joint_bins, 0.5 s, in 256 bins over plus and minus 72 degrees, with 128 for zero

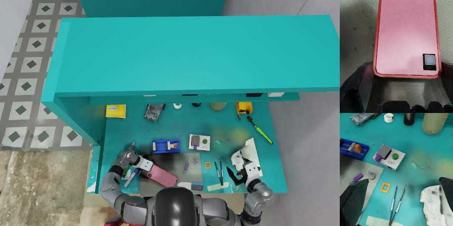R joints 13 -38 -66 -49 9 78 86, 172 -273 237, 75 32 -57, 38 -92 -2, 81. L joints -34 46 -47 30 -5 -28 -76, 188 103 18, -34 -58 -74, -88 48 2, 70. Camera 9 27 1188, 39 -2 -92, -3 -100 1

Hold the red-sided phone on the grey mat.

128 128 128 128 128 128 128 253 127 128 127 129 128 128 128 171
